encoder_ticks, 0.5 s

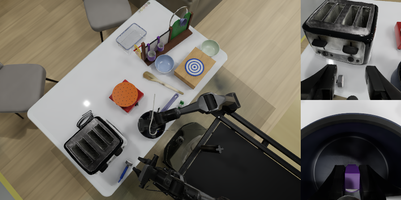R joints 56 131 -115 -3 58 14, 299 140 57, 18 19 -97, 73 -68 0, 14. L joints 14 35 -38 0 42 -1, 203 334 237, 82 21 -53, 21 -98 -7, 36. Camera 216 227 1154, 16 -19 -97, -77 -64 0
2688,3533,745,2017,2712,2210,14,2207,2451,1621,2051,2525,2042,36

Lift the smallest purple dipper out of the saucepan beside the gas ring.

2669,3468,667,2045,2825,2196,0,2207,2451,1621,2051,2525,2042,36
